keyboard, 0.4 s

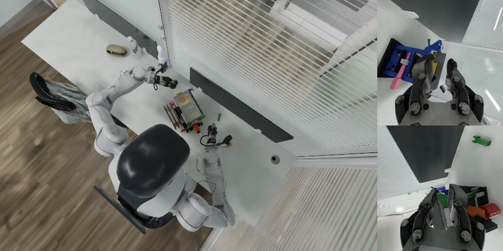R 173 1150 257, 16 30 94, -11 95 -29, 23. L -83 1100 539, 95 31 -8, 31 -95 -1, 24. Camera 1312, 1 98 22, 100 -1 0

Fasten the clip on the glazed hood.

R> d21 f30 w17 k6 e23 j27 L> x1
